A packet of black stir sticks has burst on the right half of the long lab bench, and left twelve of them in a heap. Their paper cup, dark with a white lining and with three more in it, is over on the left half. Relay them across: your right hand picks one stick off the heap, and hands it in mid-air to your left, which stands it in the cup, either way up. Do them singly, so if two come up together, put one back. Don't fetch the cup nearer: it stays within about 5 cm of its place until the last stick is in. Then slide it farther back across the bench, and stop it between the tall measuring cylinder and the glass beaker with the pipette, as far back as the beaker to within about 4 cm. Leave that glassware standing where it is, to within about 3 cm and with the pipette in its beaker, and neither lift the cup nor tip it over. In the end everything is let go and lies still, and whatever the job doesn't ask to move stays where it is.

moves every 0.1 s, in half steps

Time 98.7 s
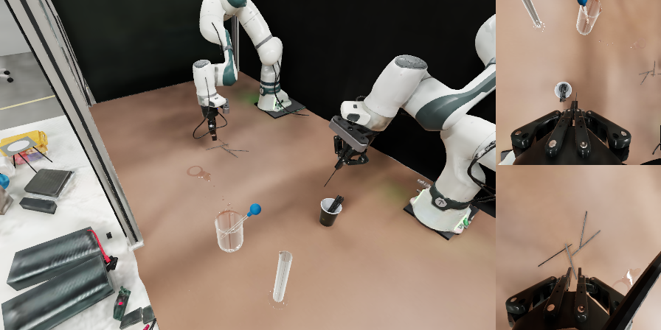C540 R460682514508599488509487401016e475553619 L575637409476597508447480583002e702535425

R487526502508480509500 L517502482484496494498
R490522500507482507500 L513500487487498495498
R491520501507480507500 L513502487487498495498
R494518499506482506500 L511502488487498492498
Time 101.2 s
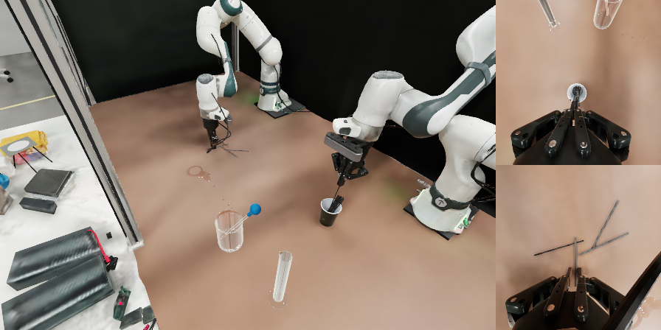C540 R457695514501600500538500407016e470560609 L578650402485598489444501583002e694534428

R500506500501500502495 L489560491
R500506500500500500495 L487564492
R499504498500500500495 L489550495
L492534496
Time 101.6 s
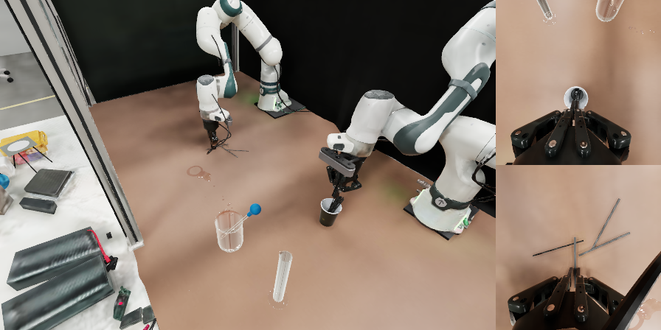C540 R457696514500600500538500407011e470561609 L576663400485598489444501583002e680531423

R500504500 L494522494
L496520498
L496516498
L499502498498500501514
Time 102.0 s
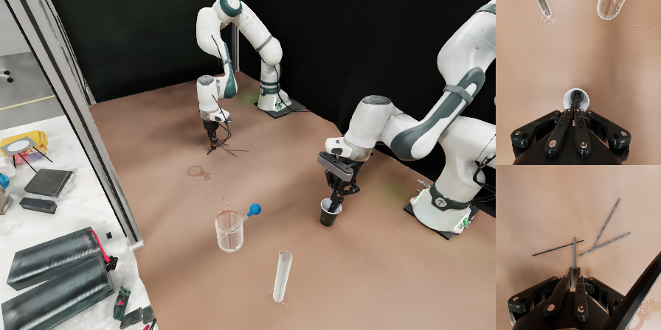C540 R457697514500600500538500407011e470561609 L575666400485598489444501583003e677531421

R500504500 L500498500498500501512
R500502500500500500489 L500486500500500500509
R500502500500500500489 L500476500
R501492502500500500491 L492462510507500503500
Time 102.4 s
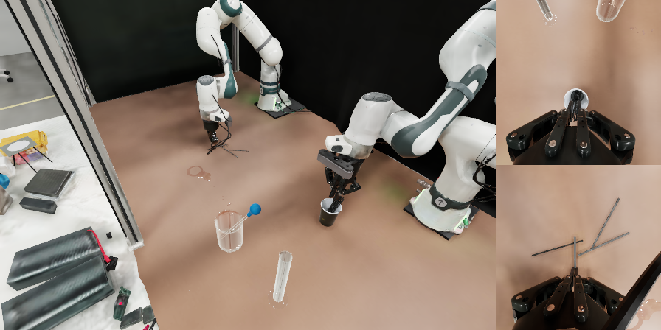C540 R457697514500600500538500407002e470561609 L575663400485598489444501583013e679531422

R501482504 L490456517511502505500
R507462500495512496500 L482454524516502506516
R515446494490524492500 L477452530519502507516
R532438486489530491498 L466454542520504508513
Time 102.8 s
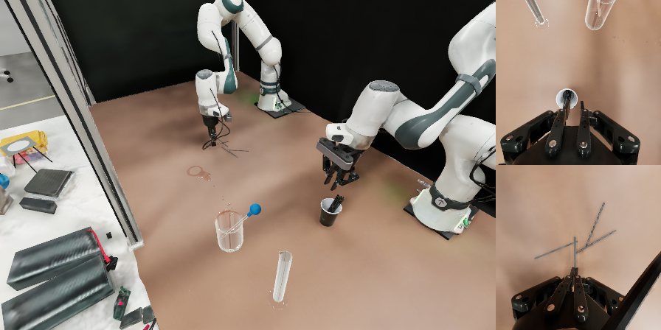C540 R458691513502600496529496404002e472558611 L571655405481598498445491583026e684531422

R545440481489532488498 L462456547520504508500
R556446472490528490498 L463464549519502507500
R554454473492524491498 L464472544519502507500
R549464476494520492498 L470480535513502505500
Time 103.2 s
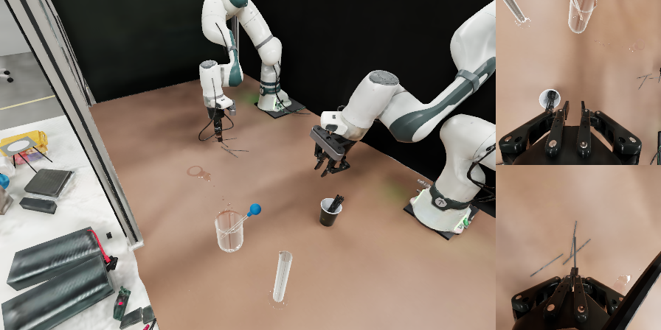C540 R467681507508599488507487401002e476553614 L563647414476596511447477582030e684530419

R550468474493520490498 L470482537513502505500
R551468472493522490498 L466480542514502507500
R553472474494518492498 L468482539514502507500
R553472474494520492498 L466484535513502505500
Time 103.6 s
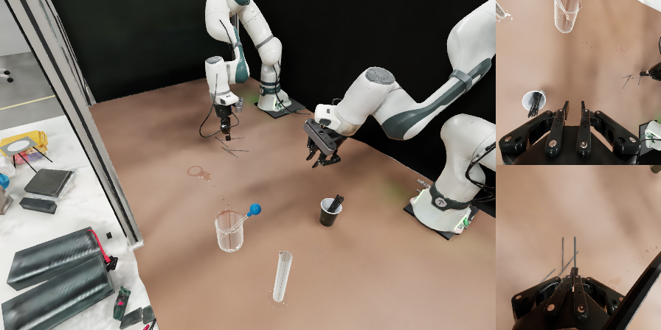C540 R479674500513597481489483402002e479550613 L556643423472593521449466579030e680530416

R552472467493522490498 L465484541513502505500
R552476470493520490498 L465486541513502505500
R553478471495520489498 L465492538513502505500
R555476467495522489498 L465490541514502507500
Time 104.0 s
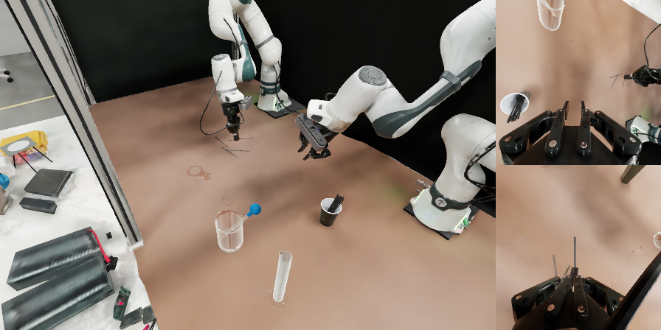C540 R490669493517595474472480406002e481549611 L549640431469590530451457576030e675529413

R552480470496518491498 L465490541514502507500
R552480467496518491498 L468494539513502505500
R553478464495522486498 L467496537514502507500
R551480468497520488498 L467496537514500507500
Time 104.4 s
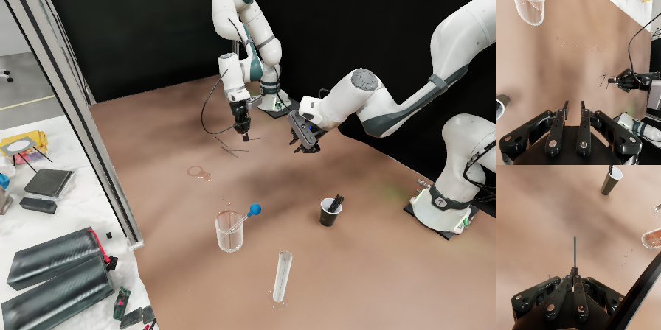C540 R501665486521592468457480412002e483548608 L542639439466585540454448572030e669529411

R551482468497518488498 L471500532514500507500
R552480462495522486498 L474500532514502507500
R542484466497518488498 L476500526512502507500
R537488470497520485498 L478506525513502505500
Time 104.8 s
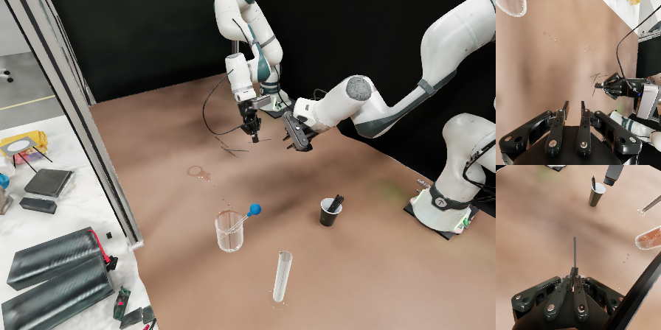C540 R511662478525589463443483420002e485548603 L537639445463580548457440567030e663530409

R533486470496524483498 L480504523514502507500
R528488476497516488498 L483504518513502505500
R525492483498516489498 L487504513512500507500
R517490482497518485498 L488502515514500507500
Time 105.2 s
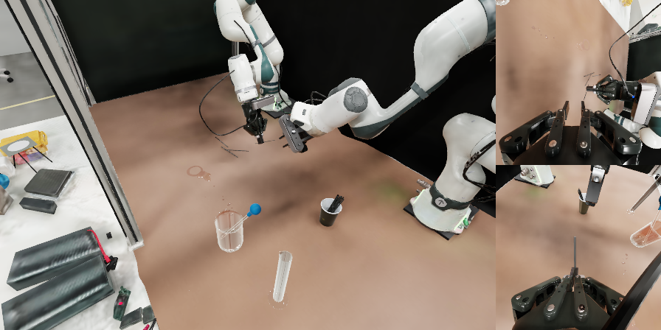C540 R516660473529586457430488429002e485548601 L534640449460573555460432561030e659531408

R518492483495516486498 L488504515513502505500
R515494487498516487498 L490506510511502505500
R512492489498516487498 L490504507511502505500
R514492488498514487498 L494506509512500507500
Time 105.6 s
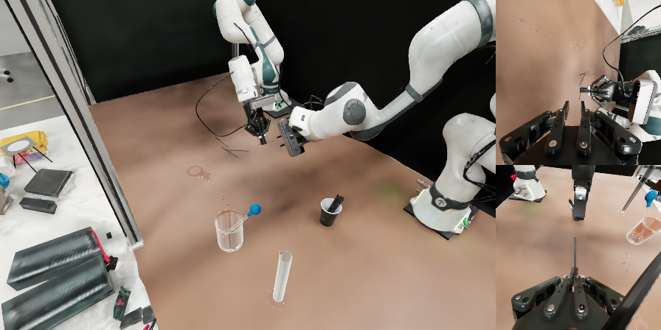C540 R519659471531582453422493438002e485549600 L532641451459567561463426556030e656532407

R510496493498510489498 L494504506508500504500
R509496492499508491498 L493504504
R510494490499508491498 L494504506
R509492489500508493498 L496506508
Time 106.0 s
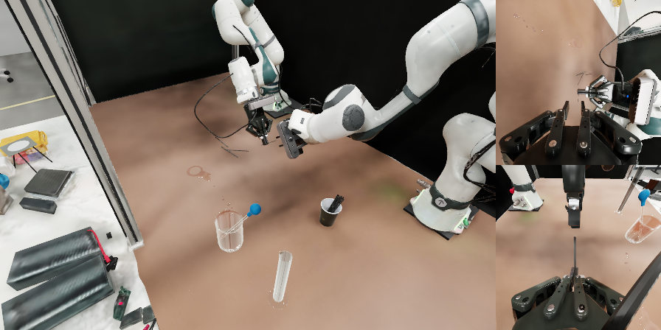C540 R521658469534579449417500444002e483551599 L532642453458565564464424554030e654532406

R504496495499504496498 L496504505
hold
hold
hold
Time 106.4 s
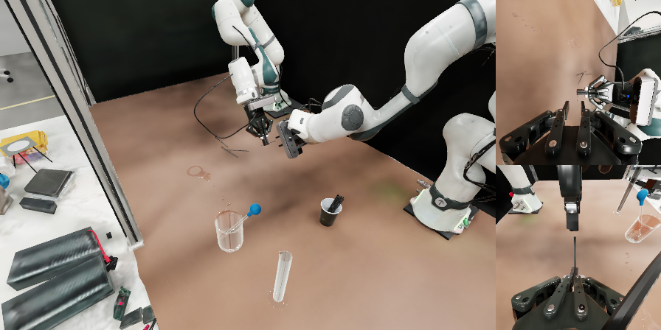C540 R521658468534579449417501445002e483551599 L531642453458565564464424554030e653532406

hold
hold
hold
hold
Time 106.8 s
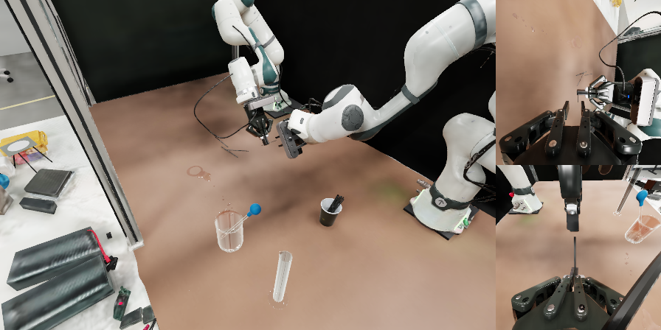C540 R521658468535579449417500445002e483551599 L531642453457565563464424554030e653532406

hold
L489508512500500500493
L478516525499502498493
L474522530499502498486
L479520522499500498491
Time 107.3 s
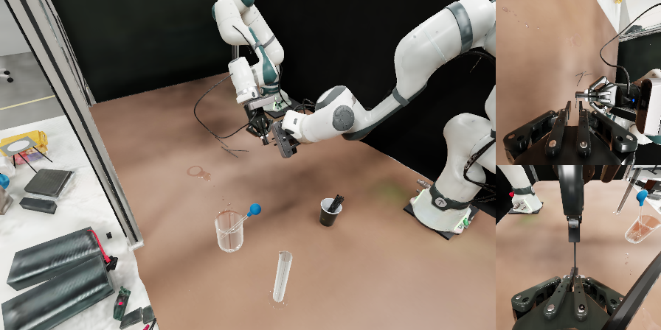C540 R521658468534579449417500445002e483551599 L528645457459565564464424554021e648534405

L492510510500498500487
L497502507500500500494
L499498503500500500488
L500500500500500500493
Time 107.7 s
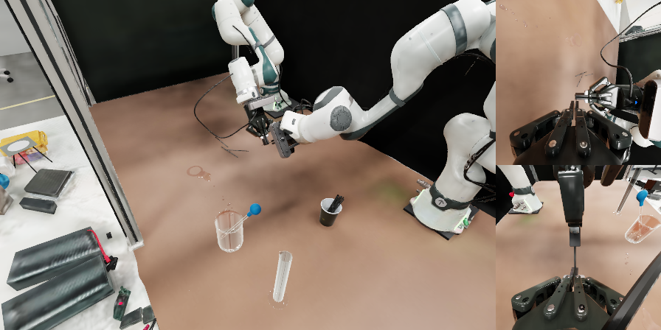C540 R521658468534579449417500445002e483551599 L527646459458565563464424554004e646535405

R500500500500500500514 L500500500500500500495
R500500500500500500514
R488496515501500502513 L510492486496500498500
R478494532 L519480475493500497500
